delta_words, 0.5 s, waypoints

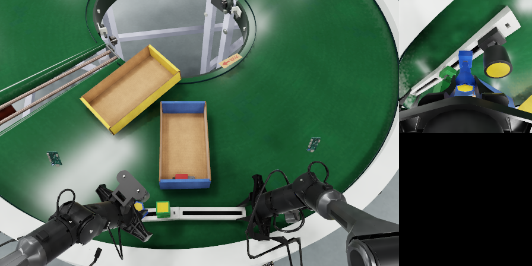R 155 832 221, -55 84 -1, -1 0 100, 30. L -108 775 214, 37 86 36, -72 2 69, 26. Camera 850, 5 88 48, 100 -5 0

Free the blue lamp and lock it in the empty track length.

R right 1 down 4 near 1 tipright 1 close 30 L right 7 up 2 away 2 tipaway 2 ccw 23 tipright 2 close 26
